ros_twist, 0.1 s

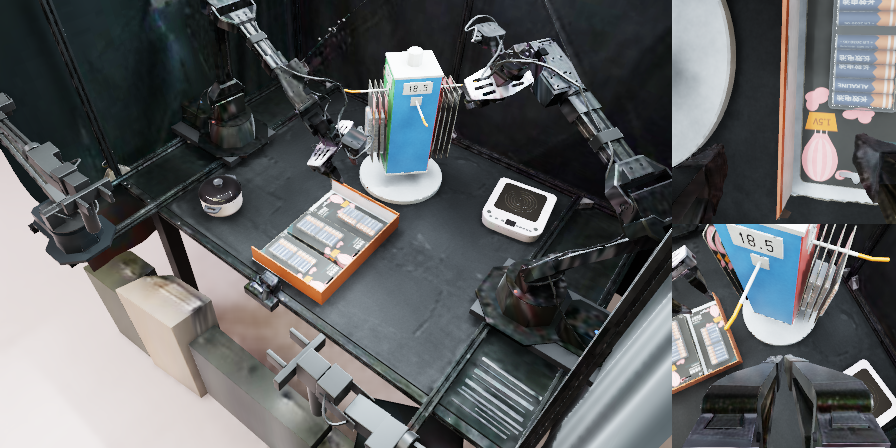R 131 -190 355, 23 55 -81, 92 -40 -1, 0. L 7 42 127, 27 -36 -89, -96 -9 -26, 55. Camera -758 -557 963, 53 44 -73, 64 -77 0

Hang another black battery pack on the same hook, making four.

right_twist: {linear: {x: 0.000, y: 0.000, z: 0.000}, angular: {x: 0.00, y: 0.00, z: 0.00}}
right_gripper: {position: 0.000}
left_twist: {linear: {x: -0.044, y: -0.050, z: -0.047}, angular: {x: 0.54, y: 0.26, z: -0.33}}
left_gripper: {position: 0.055}
